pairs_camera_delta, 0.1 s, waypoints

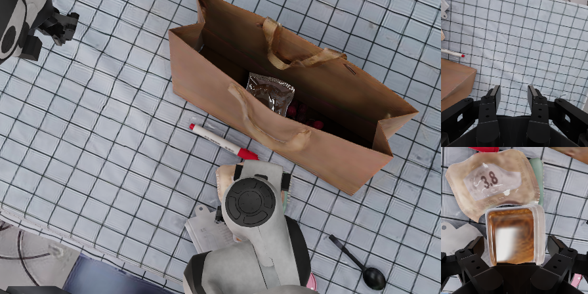R 67 142 1291, 8 20 98, 98 18 -12, 85. L -261 -169 1057, 0 19 98, -98 -21 4, 38. Camera 1350, 0 -19 -98

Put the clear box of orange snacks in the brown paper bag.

R: position x=+1 y=-2 z=+0 rotation rx=+0.3 ry=+0.0 rz=+0.5 | L: position x=+0 y=+1 z=+0 rotation rx=-0.1 ry=+0.4 rz=+0.7 grip=+1
